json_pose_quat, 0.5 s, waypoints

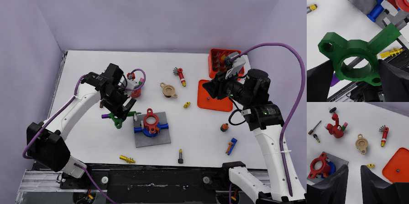R 286 -192 339, 78 54 -31, 52 -84 -15, 18. L 252 158 171, 17 -27 -95, -67 -73 9, 68. Camera -166 15 965, 51 0 -86, 0 -100 0
{"right": {"position": [0.286, -0.192, 0.339], "rotation": [0.219, -0.790, -0.179, -0.544], "gripper": 0.018}, "left": {"position": [0.252, 0.158, 0.171], "rotation": [0.098, 0.922, -0.351, 0.127], "gripper": 0.068}}

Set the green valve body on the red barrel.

{"right": {"rotation": [0.219, -0.791, -0.179, -0.543]}, "left": {"position": [0.253, 0.082, 0.179], "rotation": [0.054, 0.938, -0.323, 0.114], "gripper": 0.026}}
